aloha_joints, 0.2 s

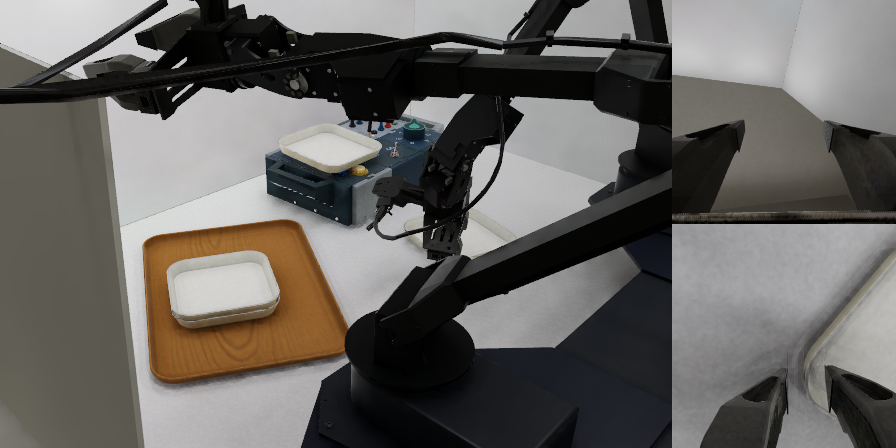R joints 57 24 33 -27 48 53, 211 -75 29, 18 -33 -93, 42 -83 37, 21. L joints 16 -50 56 -17 -1 6, 302 382 414, 96 27 -8, -28 94 -19, 68. Camera -327 742 604, 61 -64 -48, -72 -69 0
[0.271, -0.873, 0.976, -0.303, -0.024, 0.112, 1.00, 0.988, 0.411, 0.582, -0.475, 0.839, 0.927, 0.31]

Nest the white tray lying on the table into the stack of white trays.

[0.271, -0.873, 0.976, -0.303, -0.024, 0.112, 1.00, 0.989, 0.425, 0.580, -0.472, 0.842, 0.924, 0.32]
